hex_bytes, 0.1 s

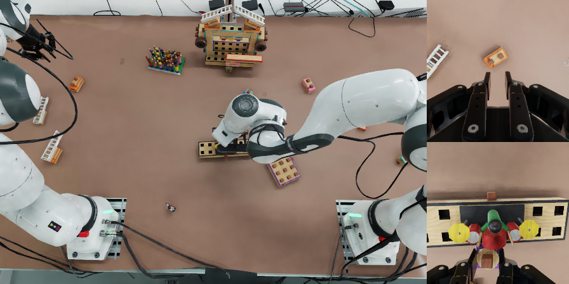R 51 976 360, -9 99 10, -100 -9 -3, 31. L -643 834 639, 0 100 8, 77 -5 63, 23. Camera 1044, -1 95 33, 100 1 0

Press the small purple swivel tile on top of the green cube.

7F580E802800800800FFD800800800800800800BE6
